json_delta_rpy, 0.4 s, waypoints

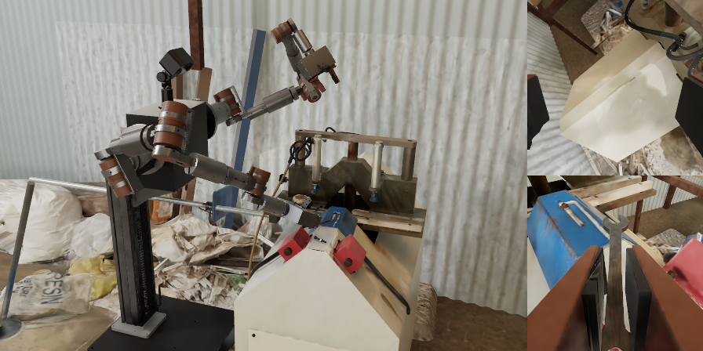R 581 -200 120, 48 74 -47, 84 -54 0, 10. L 470 413 440, 58 -3 -81, -52 -78 -35, 72. Camera 941 -1677 821, -32 88 -34, 94 34 0

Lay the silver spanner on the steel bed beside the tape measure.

{"right": {"position": {"x": -54.6, "y": 115.2, "z": -9.0}, "rotation": {"roll": 2.8, "pitch": 4.0, "yaw": 18.7}, "grip": 0.00}, "left": {"position": {"x": -0.2, "y": -0.1, "z": -0.2}, "rotation": {"roll": 0.0, "pitch": 0.1, "yaw": -0.1}}}
